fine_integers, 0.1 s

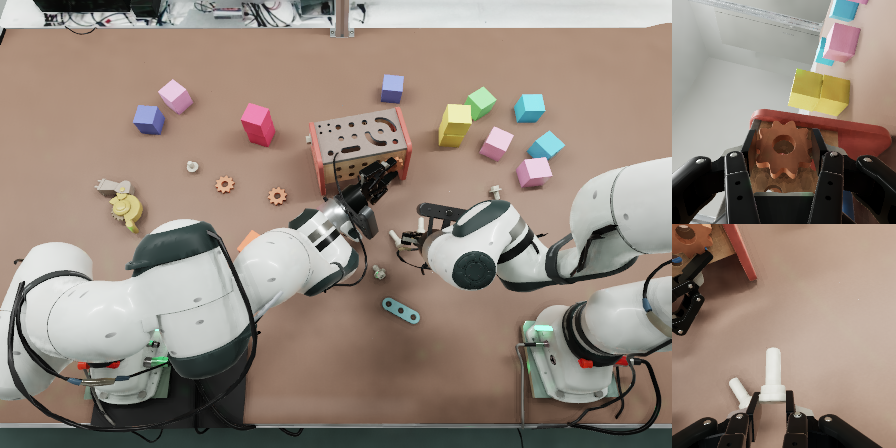R 231 -185 83, 47 4 -88, -13 -98 -12, 25. L 411 -118 114, 64 -76 8, -12 -20 -97, 51. Camera -87 27 1040, 35 0 -94, 0 -100 0
23144,-18510,8270,-29615,2365,-7301,2517,41076,-11815,11417,-8540,17203,-20255,5111

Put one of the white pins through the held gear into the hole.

27969,-16098,9872,-28746,849,-7485,0,41057,-11821,11420,-8537,17204,-20258,1070
